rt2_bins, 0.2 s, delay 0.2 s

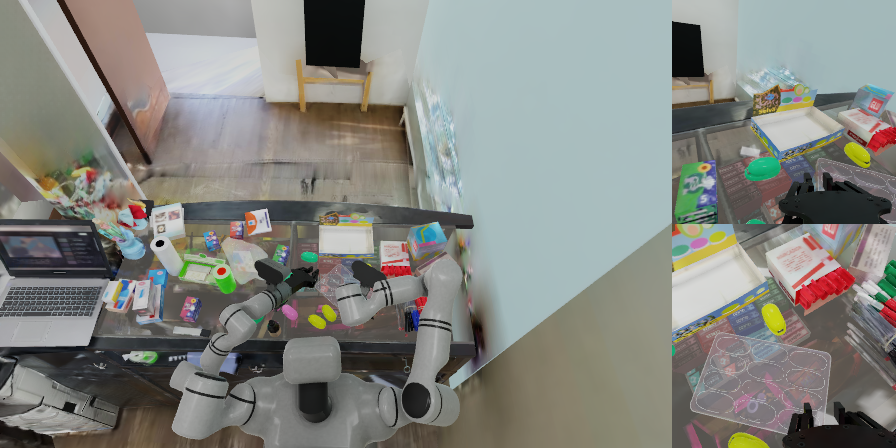R 301 -128 63, 32 -17 -93, -51 -86 -2, 30. L 421 30 74, 69 -54 -49, -53 -83 17, 19. Camera -145 -20 1156, 57 -2 -82, 1 -100 3

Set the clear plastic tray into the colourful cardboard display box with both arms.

0 124 129 125 131 132 117 131 126 124 124 137 131 119 183
